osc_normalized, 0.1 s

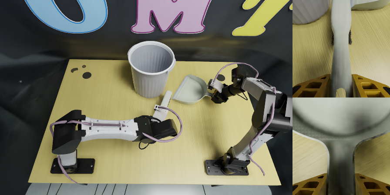R 373 -365 68, 26 35 -90, 86 -51 4, 27. L 189 -33 130, 67 -22 -70, -36 -93 -5, 22. Camera -153 35 882, 53 -1 -85, 1 -100 2

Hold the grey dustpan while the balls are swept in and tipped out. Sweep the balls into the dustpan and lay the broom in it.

[0.003, -0.001, 0.002, -0.001, -0.005, -0.004, 1.00, 0.034, -0.040, 0.001, -0.002, -0.002, 0.004, 1.00]
